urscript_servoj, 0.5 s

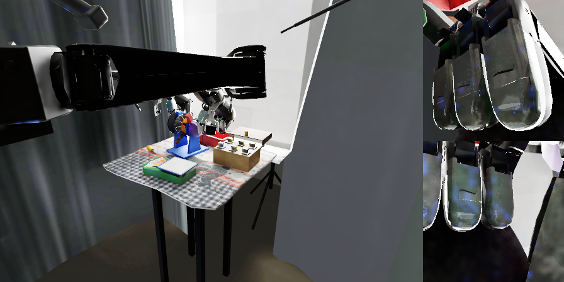R joints -7 -78 70 -47 -48 24, 490 -28 110, 1 89 -46, -94 17 30, 23, tips 52 97 65, 58 52 72, 21 78 1, 33 77 -15, 45 76 -30. L joints 11 -75 104 -49 27 81, 554 141 112, -26 -80 -55, 96 -17 -21, 15, tips 30 -100 66, 31 -62 74, 12 -85 1, 27 -83 -11, 43 -81 -24. Camera -200 -564 416, 75 55 -37, 59 -81 0
servoj([-0.1147, -1.3697, 1.2232, -0.8281, -0.8388, 0.4194]) # right
rq_move(194) # right
set_thumb([0.052, 0.097, 0.065]) # right
set_index([0.058, 0.052, 0.072]) # right
set_middle([0.021, 0.078, 0.001]) # right
set_ring([0.033, 0.077, -0.015]) # right
set_little([0.045, 0.076, -0.030]) # right
servoj([0.1966, -1.3108, 1.8207, -0.8501, 0.4670, 1.4062]) # left
rq_move(215) # left
set_thumb([0.030, -0.100, 0.066]) # left
set_index([0.031, -0.062, 0.074]) # left
set_middle([0.012, -0.085, 0.001]) # left
set_ring([0.027, -0.083, -0.011]) # left
set_little([0.043, -0.081, -0.024]) # left

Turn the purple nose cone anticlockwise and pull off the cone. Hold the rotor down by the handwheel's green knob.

servoj([-0.3863, -1.3336, 0.8898, -1.7868, -1.1424, 1.0239]) # right
rq_move(255) # right
set_thumb([0.052, 0.098, 0.065]) # right
set_index([0.058, 0.051, 0.072]) # right
servoj([0.1946, -1.3067, 1.8073, -0.8290, 0.4645, 1.3919]) # left
rq_move(255) # left
